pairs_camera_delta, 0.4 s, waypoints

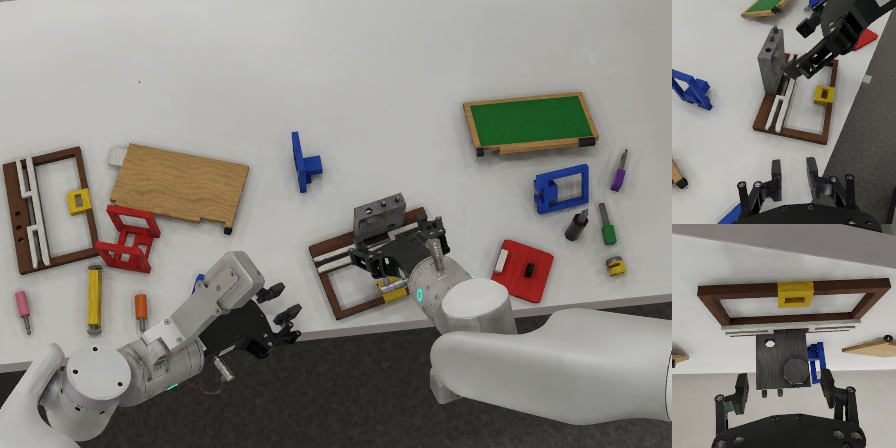R 64 14 1060, -25 -32 91, -93 33 -14, 69. L -63 89 1059, 66 -28 70, 62 73 -29, 24. Camera 1060, 0 -39 -92

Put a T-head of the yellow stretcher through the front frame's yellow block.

R: position x=+0 y=+0 z=+0 rotation rx=+0.0 ry=+0.0 rz=+0.1 grip=+1 | L: position x=-96 y=+5 z=-8 rotation rx=+1.5 ry=-10.2 rz=-25.1 grip=+1
